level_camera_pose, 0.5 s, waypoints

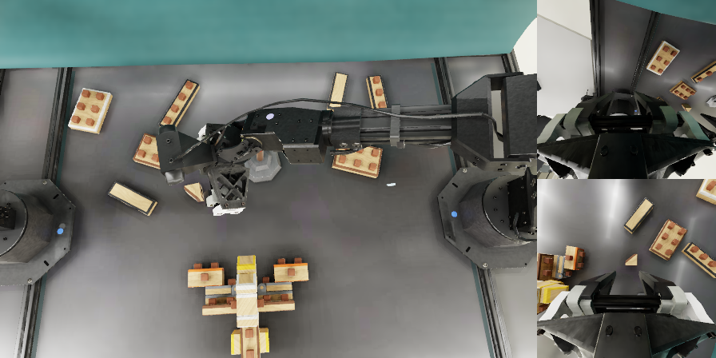R -108 620 180, -47 87 -13, -22 2 97, 50. L -501 536 316, -1 100 -8, 97 3 24, 42. Camera 704, 1 96 29, 100 -1 0
R473655295453587487478502597050 L375634329499600492597503524042

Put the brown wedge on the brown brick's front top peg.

R472662296452587488478501598050 L376639328500599489597503525043
